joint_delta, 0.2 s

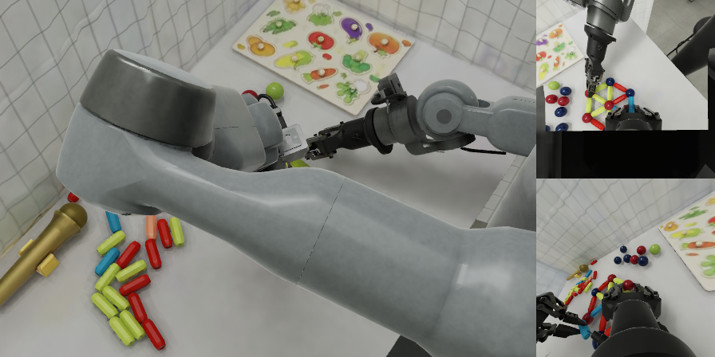R joints 99 -74 -159 104 49 -28 8, 454 -105 24, 72 38 -58, 3 -85 -53, 35. L joints -38 -78 115 -93 -47 9 29, 357 19 53, -16 -23 -96, -83 56 1, 17. Camera 80 458 1041, 31 -42 -85, -80 -59 0

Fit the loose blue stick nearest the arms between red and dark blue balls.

R500500500500500500500465 L508499495507509502503483
